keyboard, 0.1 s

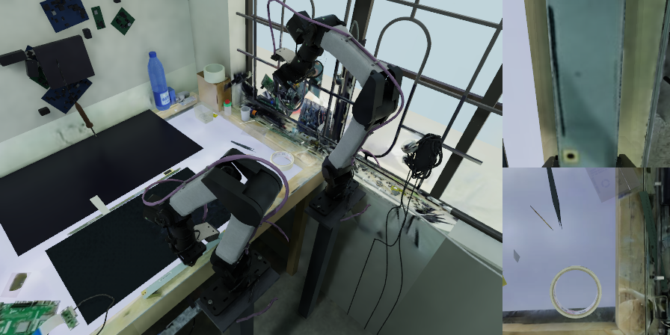R 118 542 964, -32 89 33, 70 -1 71, 90. L -173 834 501, -1 100 0, 71 0 -71, 22. Camera 856, 0 69 73, 100 0 0

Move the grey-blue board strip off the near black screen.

L> z17
